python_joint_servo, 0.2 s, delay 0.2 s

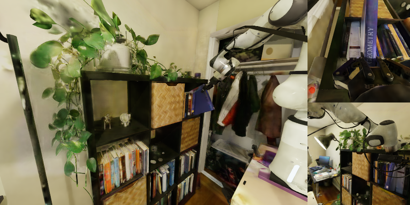R joints -36 0 3 -125 54 152 -76, 571 -323 -121, 65 2 -76, 0 100 3, 29. Camera 66 683 -46, 77 -61 -19, -61 -79 2
arm.servo_j([-0.628, 0.008, 0.056, -2.186, 0.941, 2.660, -1.320])
arm.gripper.move(0.029)

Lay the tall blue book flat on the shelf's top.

arm.servo_j([-0.666, -0.101, 0.039, -2.205, 0.489, 2.495, -0.950])
arm.gripper.move(0.000)
